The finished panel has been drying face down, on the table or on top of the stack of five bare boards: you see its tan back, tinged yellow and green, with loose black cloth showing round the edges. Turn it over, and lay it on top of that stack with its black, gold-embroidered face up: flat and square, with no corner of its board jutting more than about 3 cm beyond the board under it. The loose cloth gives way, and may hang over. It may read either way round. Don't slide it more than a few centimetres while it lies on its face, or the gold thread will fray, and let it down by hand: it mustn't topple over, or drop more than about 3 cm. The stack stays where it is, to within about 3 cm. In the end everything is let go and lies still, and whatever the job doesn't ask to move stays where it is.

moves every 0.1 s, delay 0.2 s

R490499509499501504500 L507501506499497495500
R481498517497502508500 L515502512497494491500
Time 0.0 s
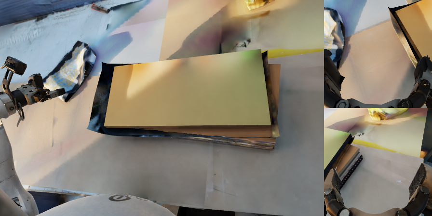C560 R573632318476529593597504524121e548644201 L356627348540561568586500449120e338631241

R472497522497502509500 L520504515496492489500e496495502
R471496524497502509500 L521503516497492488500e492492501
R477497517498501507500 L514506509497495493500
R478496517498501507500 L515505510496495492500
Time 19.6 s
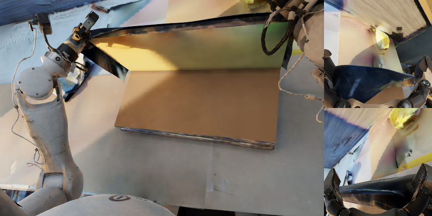C560 R534602356487537592567572481122e577575226 L413599376551513585566430471121e368640261

R479499477495494504500 L509495469506507497500
R479499476495494505500 L508495467506507496500
R479499475494494505500 L507495465507507495500
R479500475493494504500 L506496465507506494500
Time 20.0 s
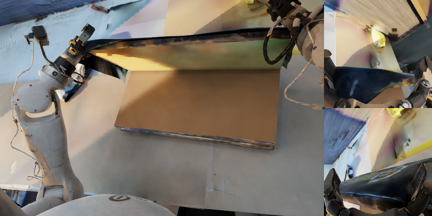C560 R532604348483544588564573476122e579577221 L410600367554506584562430464121e367644252

R479501475493494504500 L505497465507505493500
R481503476492495505500 L504497465507505493500
R482505476492496505500 L503498465507505492500
R483506475494498505500 L504500466506504493500
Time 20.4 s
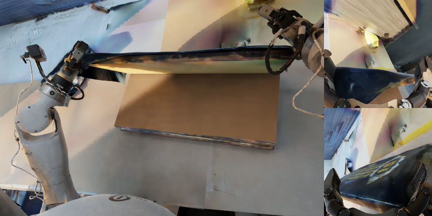C560 R530607339479553582561573469122e579579216 L407601355557495582556429457121e368649239

R483508474494499506500 L504503467504504495500
R484510475495500508500 L506506468503504497500
R485512475496501509500 L506508469502504499500
R486517477494499508500 L507512472501504499500
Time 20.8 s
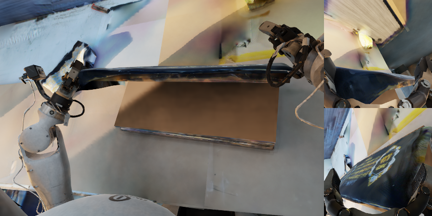C560 R529611331478560577555573460122e580582212 L404604345557486581550428453121e371650224

R485520480491498506500 L507513476501503500500
R484523483490497505500 L508515479500503499500
R485524484491497504500 L508517480501504499500
R486526484493497504500 L508519482501504500500
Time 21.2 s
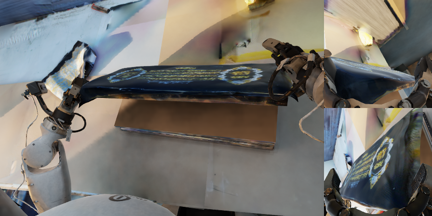C560 R529619324477565572548572451122e580585207 L402610336557485581550428452121e373649212

R485526485496497503500 L509521483500503499500
R484526486498495501500 L508523487498503500500
R484526487500494500500 L508523490497503500500
R484525489501493499500 L509524494494503501500
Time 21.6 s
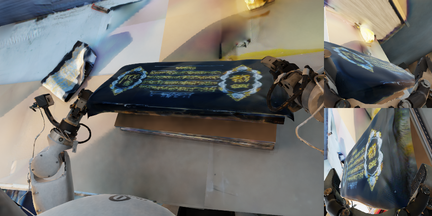C560 R528630319476570567547569445122e580587206 L401620331557486581550427453121e375647204

R484525491502493498500 L510524497491503501500
R485523493502493497500 L511523499491504501500
R485522493501493497500 L512522500492504501500
R484520495501494497500 L512520500492503501500
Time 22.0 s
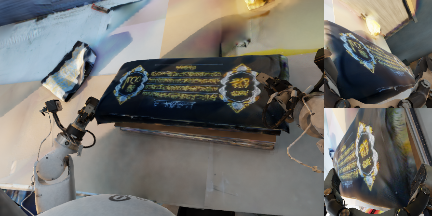C560 R526641316475570567554567449122e580588205 L401631330557496582551424461121e375646201

R484517496501494496500 L512517501493503501500
R484509497501495498500 L512508499496503500500
R485506498501496499500 L512507499497503500500
R485507498502496499500 L513508499497503500500
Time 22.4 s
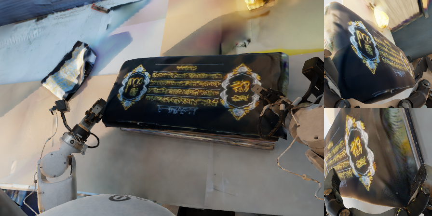C560 R524650315478572566562562452122e580588207 L401640331557507582553421470121e374646202

R484506498501496499500 L514506499497504500500
R484504498501496500500 L514504499498504499500
R485503498501495500500 L514503498498504499500e504502503
R486503498501496501500 L514503498498504499500
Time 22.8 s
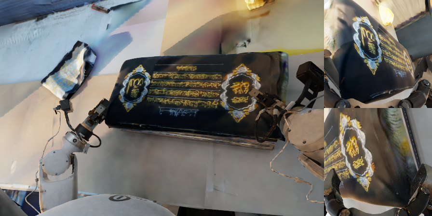C560 R524654315481573566565560453122e580587210 L401644332556512582555420474121e374647203

R487501498501497501500 L513501498499504499500
R487503497501496501500 L513503497498504499500
R486505496500496501500 L513506497497504499500
R487507495499496501500 L512507497497504499500
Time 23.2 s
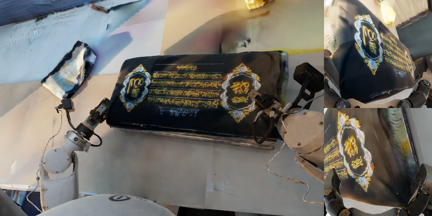C560 R524655316482572567568558455122e580587211 L401646333556514581555420476121e374647204

R487506494499497502500 L513507496498504499500
R486506493498497503500e500498504 L513506495498503499500
R486505494498496502500 L511506496498503499500
R482505493498496503500e500497505 L510506496498503499500
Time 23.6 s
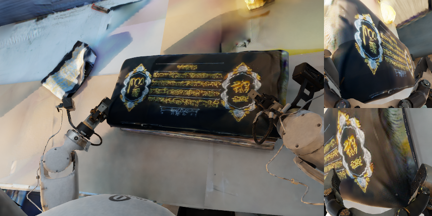C560 R524656316483571568569558456122e580587212 L402646334557515581554420476121e374647205

R478506492498495504500e500497507 L508506496498503500500
R500500500500500500500 L500500500500500500500
R500500500 L500500500
R495502498
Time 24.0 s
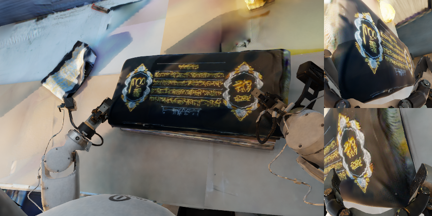C560 R527655317486571569569557455122e580587211 L403646333558515580554419476121e374647205

hold
hold
R512500498 L488501502
R525500495 L475500504
R534489494 L465490506
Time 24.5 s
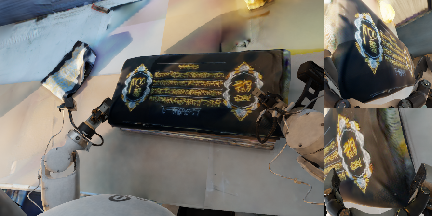C560 R527655316485571568570557456122e580587209 L403646333558514580553419476121e373647205

R535478492 L464479505
R531466494 L468468503
R526461494 L473463501
R520462495 L479463500
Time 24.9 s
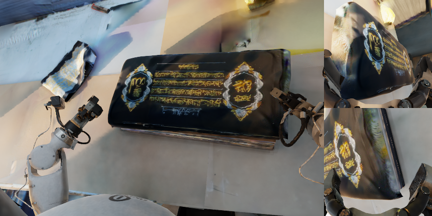C560 R539650312484572567570556456122e578592197 L391641335559515580553418476121e367647209

R517467496 L481468500
R510482498 L489481500
R505493500 L496492500
L500498499
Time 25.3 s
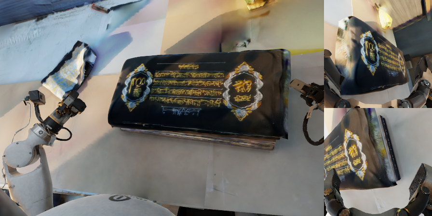C560 R546637310485572568570557456122e576595190 L383629335558515580553419476121e362646212

L500498499
hold
hold
hold
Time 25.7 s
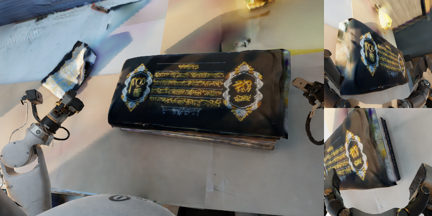C560 R547637310485571568569557456122e576596190 L382628335558515580553419476121e361646212

hold
hold
hold
hold
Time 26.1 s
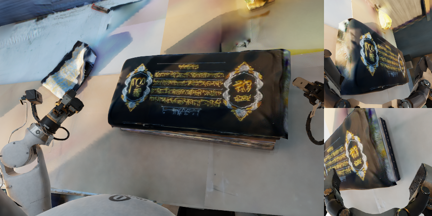C560 R547636310485571568569557456122e576596190 L382628335558515580554419476121e361646212

hold
hold
hold
hold
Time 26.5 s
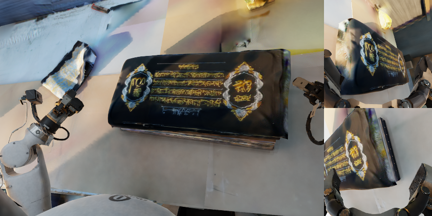C560 R547636310485571568569557456122e576596190 L382628335558515580554419476121e361646212

hold
hold
hold
hold
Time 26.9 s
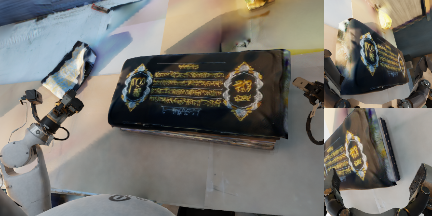C560 R547636310485571568569557456122e576596190 L382628335558515580554419476121e361646212

done
